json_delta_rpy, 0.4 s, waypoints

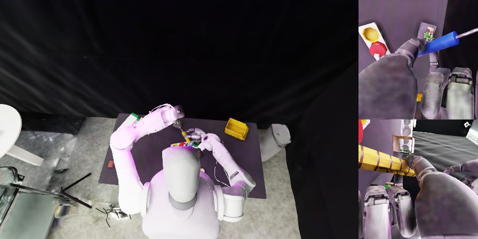R 486 -8 114, -11 96 -27, -79 9 61, 21, tips -42 -81 197, -42 -111 197, -25 -78 97, -4 -80 91, 14 -84 82. L 576 72 215, 27 39 -88, 71 -70 -9, 14, tips -39 90 190, -40 114 191, -22 83 95, -3 85 90, 15 90 78. Camera -93 -1 1357, 50 3 -87, 4 -100 -1

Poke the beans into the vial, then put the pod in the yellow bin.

{"right": {"position": {"x": 0.1, "y": 0.1, "z": 0.3}, "grip": 0.04, "index": {"index_x": 0.2, "index_y": 0.7, "index_z": -0.2}, "ring": {"ring_x": 0.0, "ring_y": 0.1, "ring_z": 0.1}, "little": {"little_x": -0.1, "little_y": -0.1, "little_z": -0.1}}, "left": {"position": {"x": -5.0, "y": -4.0, "z": -5.6}, "rotation": {"roll": 0.0, "pitch": 0.0, "yaw": 0.2}, "grip": 0.00, "thumb": {"thumb_x": -0.1, "thumb_y": -0.3, "thumb_z": 0.1}, "index": {"index_x": 0.1, "index_y": -0.2, "index_z": -0.1}}}
